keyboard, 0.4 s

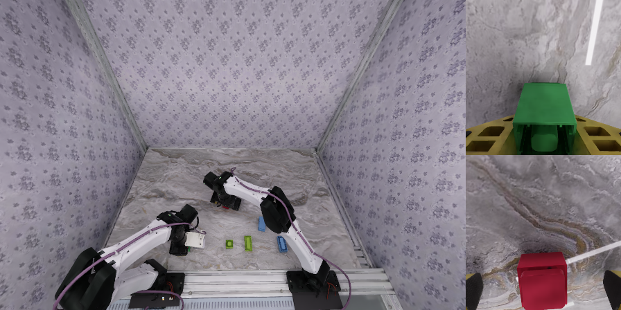R -11 858 449, 7 99 14, 95 -2 -32, 89. L -191 847 245, 1 100 0, 4 0 -100, 31. Camera 875, 2 73 68, 100 -3 0

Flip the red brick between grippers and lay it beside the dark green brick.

R> d1 x68 L> r5 z50
